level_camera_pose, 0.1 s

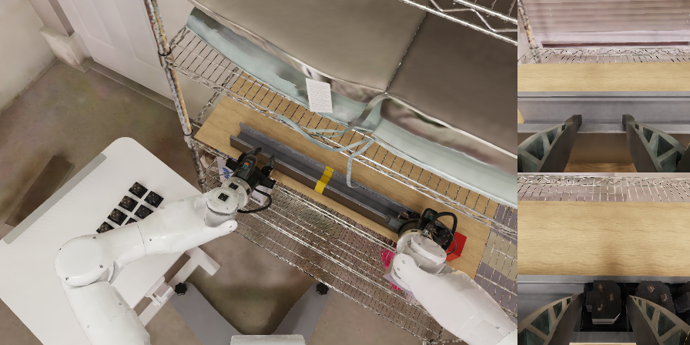R 425 962 311, 35 71 62, 87 0 -50, 42. L 33 969 507, 45 38 81, 87 0 -49, 44. Camera 1206, 1 90 43, 100 -2 0
R606740328535571562587500450042 L508742377545538581587500451044

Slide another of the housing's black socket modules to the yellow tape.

R607741329536571561586500450029 L507746376544542579587500451044
